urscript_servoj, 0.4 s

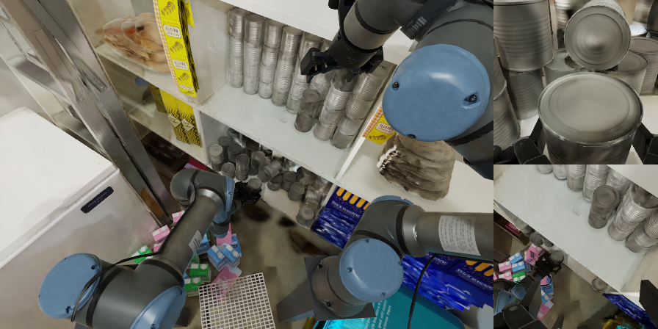R joints -43 -53 -111 -86 69 43, 371 -239 423, 47 -2 -88, 0 -100 3, 88. L joints -109 -204 -63 63 69 8, 561 -137 -397, 68 -63 -38, -68 -74 0, 75. Camera -104 -16 767, 57 -6 -82, -5 -100 4
servoj([-0.7443, -0.9280, -1.9388, -1.5074, 1.1977, 0.7470]) # right
rq_move(0) # right
servoj([-1.9084, -3.5662, -1.0947, 1.1021, 1.2026, 0.1441]) # left
rq_move(36) # left

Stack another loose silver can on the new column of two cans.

servoj([-1.9024, -3.5546, -1.1028, 1.0983, 1.1902, 0.1531]) # left
rq_move(137) # left
